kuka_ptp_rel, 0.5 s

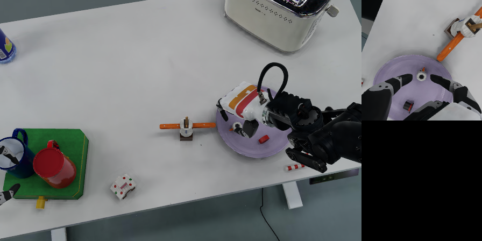R joints 109 -19 -67 86 -38 -22 8, 453 -167 94, -7 14 -99, 85 52 1, 28, tips -8 107 204, -9 158 208, -16 119 145, -37 124 145, -55 128 144. L joints -44 75 -19 -88 68 -2 -24, 393 307 184, -5 -62 -78, 98 -19 9, 43, tips -16 112 185, -12 183 187, 1 134 131, 21 141 129, 39 150 128. Camera 148 9 948, 37 -7 -93, -18 -98 0

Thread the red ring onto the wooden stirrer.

R: PTP_REL {A1 -1.17, A2 -0.35, A3 -3.65, A4 -4.53, A5 -16.76, A6 -3.43, A7 7.55}
R: GRIP(37.8)
R: SET_thumb({thumb_x 0.0, thumb_y -1.4, thumb_z 0.2})
R: SET_index({index_x 0.0, index_y 1.3, index_z 0.5})
L: GRIP(50.4)
